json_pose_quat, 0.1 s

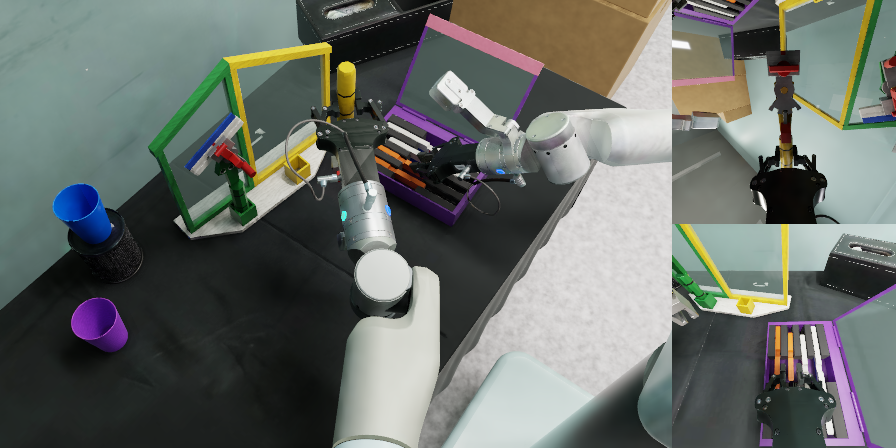R 475 -138 57, 74 5 -67, 6 -100 -1, 19. L 531 7 288, 73 -68 9, 68 73 0, 22. Camera 213 419 840, 33 -40 -86, -78 -63 0
{"right": {"position": [0.475, -0.138, 0.057], "rotation": [0.017, -0.914, -0.024, -0.404], "gripper": 0.019}, "left": {"position": [0.531, 0.007, 0.288], "rotation": [0.688, 0.248, 0.627, -0.269], "gripper": 0.022}}

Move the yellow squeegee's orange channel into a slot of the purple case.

{"right": {"position": [0.476, -0.146, 0.065], "rotation": [0.016, -0.914, -0.025, -0.404]}, "left": {"gripper": 0.000}}
